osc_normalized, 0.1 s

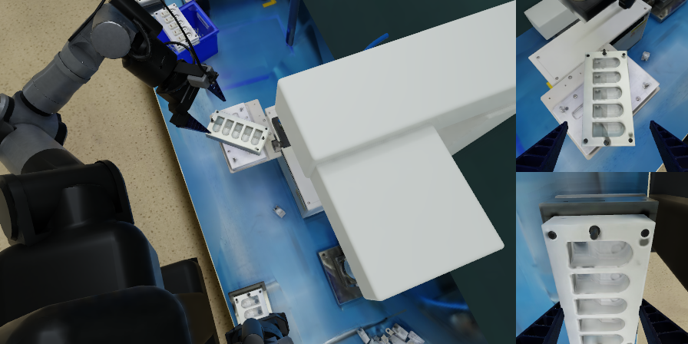R 196 -57 68, 1 11 -99, -100 -2 -1, 71. L 241 419 223, 54 -43 -72, -62 -78 0, 89. Camera 224 18 968, 9 30 -95, 96 -29 0

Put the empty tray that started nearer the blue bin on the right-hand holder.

[-0.001, 0.002, 0.002, 0.000, 0.000, 0.000, -0.79, 0.000, 0.000, 0.000, 0.000, 0.000, 0.000, -0.73]
